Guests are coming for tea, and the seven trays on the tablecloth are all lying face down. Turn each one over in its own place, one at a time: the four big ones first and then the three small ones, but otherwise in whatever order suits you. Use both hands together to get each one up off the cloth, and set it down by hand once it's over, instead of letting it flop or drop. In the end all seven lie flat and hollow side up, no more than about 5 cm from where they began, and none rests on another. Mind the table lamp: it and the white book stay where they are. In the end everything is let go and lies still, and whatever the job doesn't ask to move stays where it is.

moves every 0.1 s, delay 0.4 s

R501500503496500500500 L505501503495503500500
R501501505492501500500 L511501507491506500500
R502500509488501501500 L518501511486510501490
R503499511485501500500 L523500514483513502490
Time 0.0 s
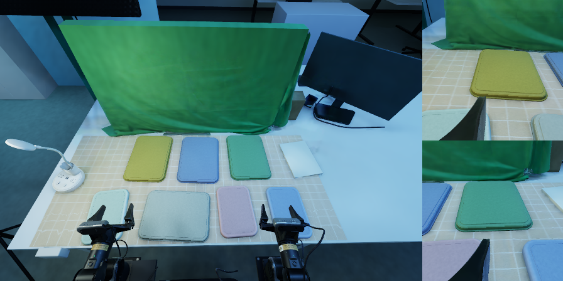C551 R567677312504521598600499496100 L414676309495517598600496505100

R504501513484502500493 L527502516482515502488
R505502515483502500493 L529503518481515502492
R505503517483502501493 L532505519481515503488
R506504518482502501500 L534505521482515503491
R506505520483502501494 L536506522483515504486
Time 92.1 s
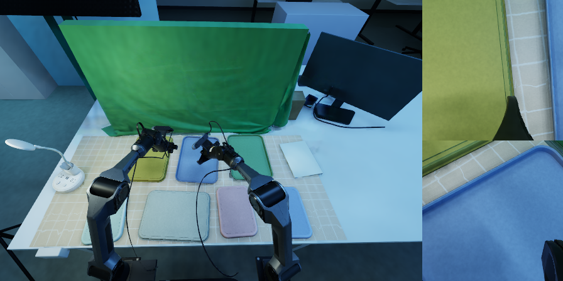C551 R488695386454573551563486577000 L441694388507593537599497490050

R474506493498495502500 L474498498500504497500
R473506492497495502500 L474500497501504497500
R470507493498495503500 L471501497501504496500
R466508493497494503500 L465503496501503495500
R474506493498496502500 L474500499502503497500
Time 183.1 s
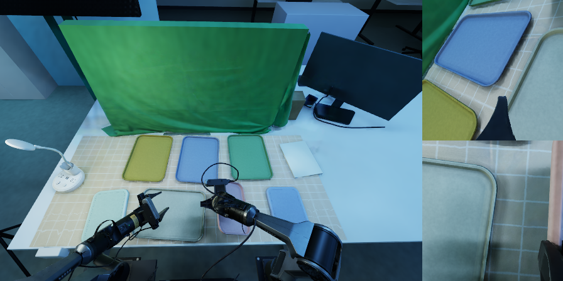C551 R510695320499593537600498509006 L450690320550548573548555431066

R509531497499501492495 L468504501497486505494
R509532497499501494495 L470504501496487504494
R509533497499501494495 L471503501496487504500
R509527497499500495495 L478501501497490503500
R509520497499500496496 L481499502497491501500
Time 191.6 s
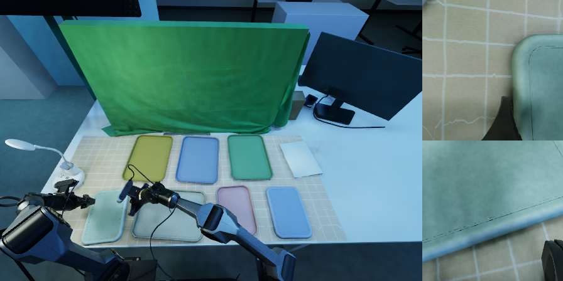C551 R410712326433573511520504598000 L364706322516592535598480508060

R493485500506496503500 L505503499499501497500
R494486500506496502500 L505503498
R495486500506496502500 L505503498
R495486500506496502500 L505503498
R496489499505497502500 L504503499
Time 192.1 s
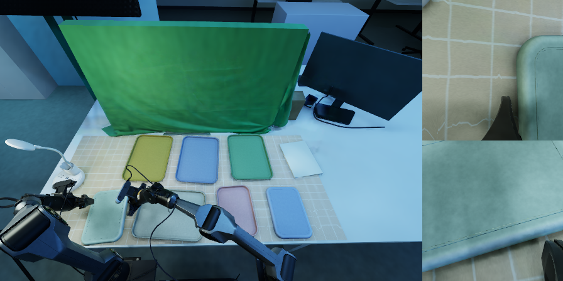C551 R408712326430571510517503599000 L363706322518592536597477508060

R497490500504498502500 L503502499
R498491501503499501500 L502501499
R499494502 L501501500
R500497502
hold
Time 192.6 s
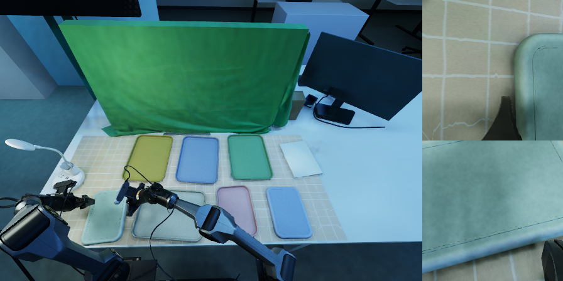C551 R406710326429570510514499599000 L364707322520591535597475508060

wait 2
R502512499499500498500 L505514497496499496500
R503521498498500497500 L508526494493499494500
R503523498498500497500 L507526494493499494500
R504530498497500495500 L506521494494499496500
R505534498497500495500 L503517495495500498500
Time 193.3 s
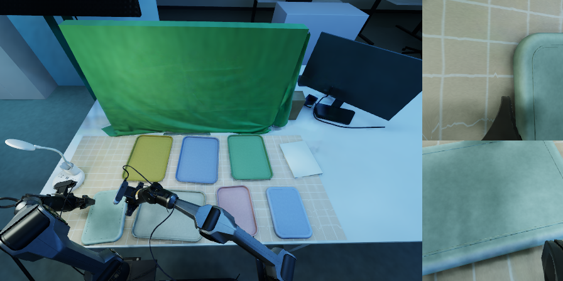C551 R406709326429569511513498599000 L364708322521591534596474508060

R504528498498500496500 L501512496496500499500
R503519498498500497500 L500506497
R503513499 L500503498498500501500
R503512499 L503504498
R502511499 L506504498
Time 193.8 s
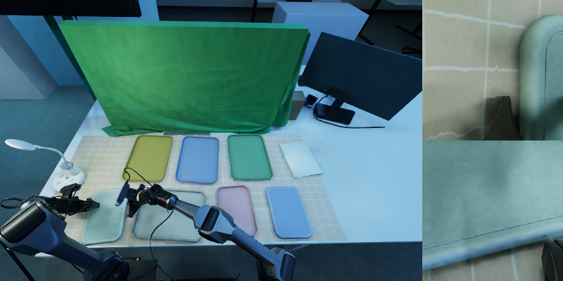C551 R407716326431572510513499599000 L366715320528591529594467510060

R502511499 L510504498
R502510499 L513503499
R502506499 L514503499
R501502499 L513503498
L511502498
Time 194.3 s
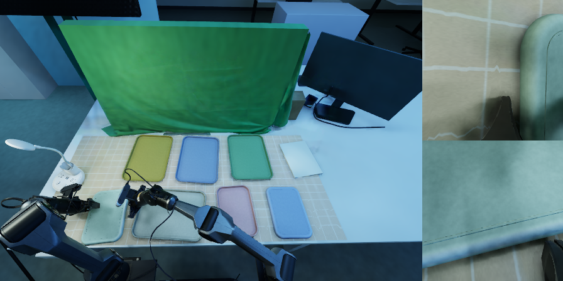C551 R407717326432572510513499599000 L367715321528592529594468511060

L511502499
L511501499
L509501499
L508501499
L508501499
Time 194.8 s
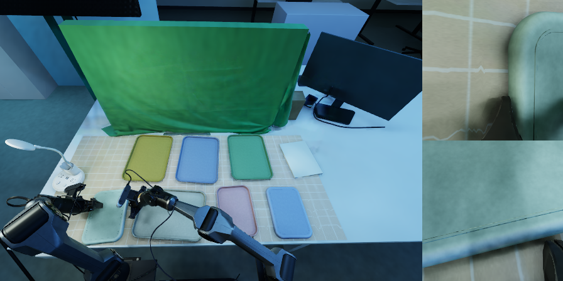C551 R407719326432573509513499599000 L370715321527592528594469510060

L507501499
L507501499
L507500499
L507500499
L506500499
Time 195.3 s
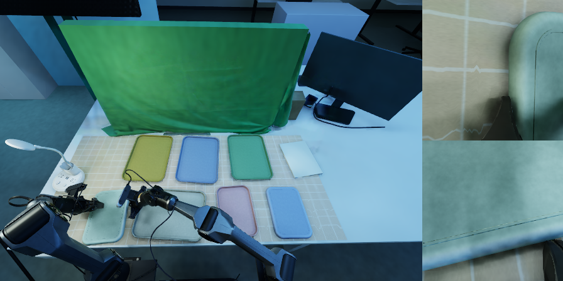C551 R408719326432573509513499599000 L371715321526592528595470511060

L505500499
L505500499
L505500499
L505500499
L504500499
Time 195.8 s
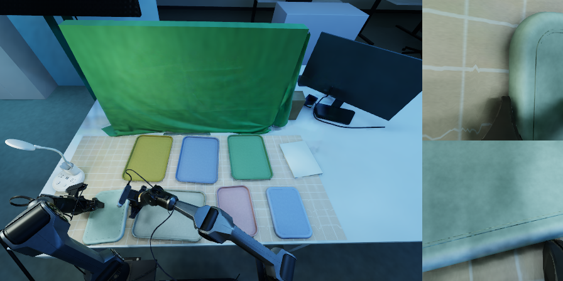C551 R408719326432573510513500599000 L371715321526593528595470512060

L503500499
L503500499
L503500499
L503500499
L502500500
L502499500
L502500500
L502500499
L502500499
L502500500
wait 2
L509500500
L516500500
L515495500
R498500498 L513490500
R496500496 L510485500500500497500
R495500494 L509482500501500498500
R495500494 L510477500502500498500
R495500493 L511474499503499498500
R494499493 L511472499504499498491
R494498493 L511471498504499498491
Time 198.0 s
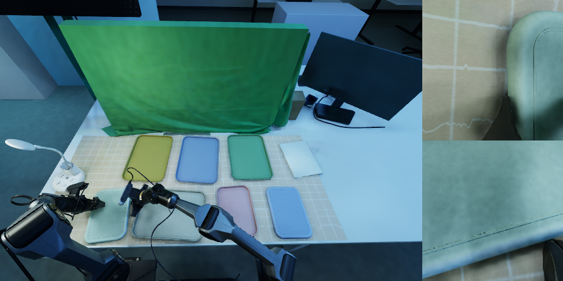C551 R409719328433574510514500599000 L373712321523593529596473512061

R494497492 L513472498504499498488
R494496492 L515473498503498498492
R494495492 L516475499503498498490
R494494492 L518477498504498498493
R494494492501498503500 L519479499504499498490
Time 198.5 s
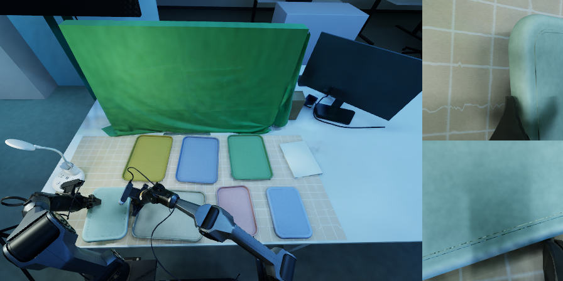C551 R409719328433574510514500599000 L374700320519592535597476511050

R494493492501497504500 L519480500504498499492
R494493493501497506500 L519482500504498499490
R493492493501497506500 L520484500504498499493
R493492493501497506500 L520487500504498499492
R493492493501497506500 L519490500503497499494
